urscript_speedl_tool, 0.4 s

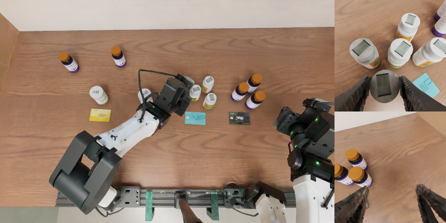R 409 613 202, 34 58 74, 91 0 -41, 69. L 47 699 307, 41 71 57, 81 0 -58, 38. Camera 788, -2 94 33, 100 2 0

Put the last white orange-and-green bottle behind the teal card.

speedl(in_tool([0.000, 0.000, 0.000, 0.00, 0.00, 0.00]), a=5) # right
rq_move(68) # right
speedl(in_tool([0.000, 0.000, 0.002, 0.00, -0.01, 0.00]), a=5) # left
rq_move(255) # left
